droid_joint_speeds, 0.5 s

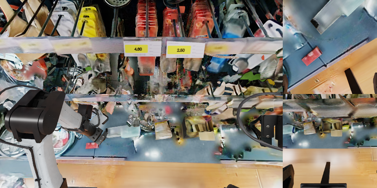R joints -22 62 91 -93 -10 -20, 185 -320 725, 48 0 -88, 1 -100 0, 98. L joints -3 129 41 5 6 30, 288 249 260, 14 -11 -99, -55 -84 1, 98. Camera 48 -5 1131, 48 3 -88, 2 -100 -2

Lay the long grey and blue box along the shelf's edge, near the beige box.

[0.00, 0.00, 0.00, 0.00, 0.00, 0.00, 0.00, -0.11, 0.42, 0.33, 0.08, 0.09, 0.37, 0.00]
